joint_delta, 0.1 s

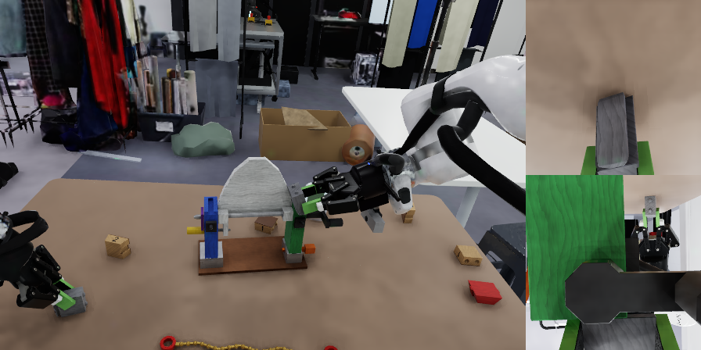R joints 20 14 -14 -117 78 99 51, 529 -100 176, -13 93 -33, -99 -14 0, 48. L joints 4 -22 -1 -164 -48 141 -67, 374 346 40, 17 -47 -86, 94 35 0, 25. Camera -115 16 593, 87 -3 -49, -1 -100 6

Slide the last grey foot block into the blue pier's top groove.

R498502501504498494501499 L500500500500500500500475
